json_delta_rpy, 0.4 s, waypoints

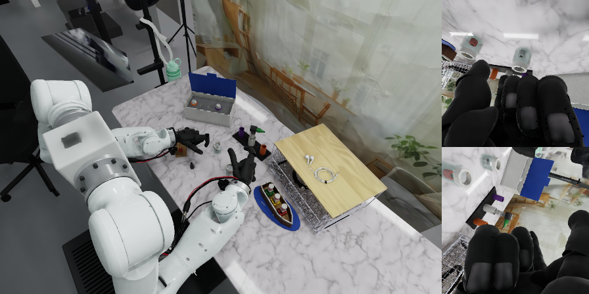R 408 -53 228, 25 95 21, -90 15 41, 57, tips -15 -110 196, 7 -171 202, 11 -119 114, 15 -111 103, 21 -115 96. L 369 120 104, 25 -63 -74, 93 37 0, 27, tips -28 138 200, -20 163 200, -11 118 119, -7 114 105, 2 117 92. Camera 42 -428 964, 37 47 -80, 79 -61 0

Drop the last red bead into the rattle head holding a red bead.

{"right": {"position": {"x": 0.1, "y": 0.0, "z": 0.1}, "grip": 0.65, "thumb": {"thumb_x": 0.5, "thumb_y": -0.1, "thumb_z": 0.0}, "index": {"index_x": 0.3, "index_y": 0.4, "index_z": -0.2}, "ring": {"ring_x": -0.2, "ring_y": -0.1, "ring_z": -0.2}}, "left": {"position": {"x": -57.5, "y": 115.8, "z": -8.7}, "rotation": {"roll": -1.4, "pitch": -0.3, "yaw": 5.9}, "grip": 0.33, "thumb": {"thumb_x": 0.6, "thumb_y": 0.4, "thumb_z": -0.2}, "index": {"index_x": 0.4, "index_y": -0.7, "index_z": -0.2}, "little": {"little_x": -0.1, "little_y": 0.1, "little_z": -0.1}}}
